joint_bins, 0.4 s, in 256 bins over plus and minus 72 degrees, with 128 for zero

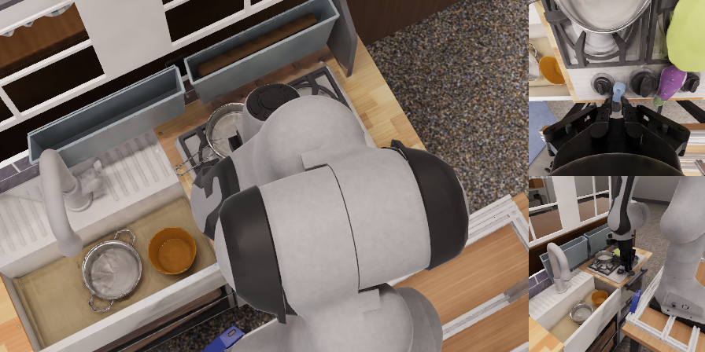R joints -10 -1 -5 -172 0 158 -56, 241 -61 26, -21 6 -98, -7 -100 -5, 16. Camera -61 124 1433, 26 -13 -96, -46 -89 0

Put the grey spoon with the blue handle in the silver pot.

129 106 130 127 127 108 141 1
